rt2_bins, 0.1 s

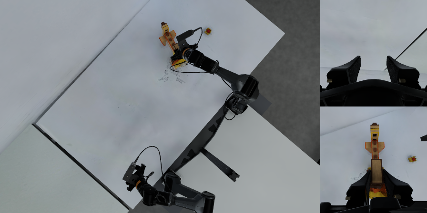R 438 -271 187, 43 -15 -89, -35 -94 0, 31. L 214 367 170, 56 10 -83, -18 98 0, 56. Camera 284 52 1340, 3 -3 -100, -75 -66 0

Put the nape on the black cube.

0 128 128 127 128 129 128 255 128 128 128 128 128 128 111
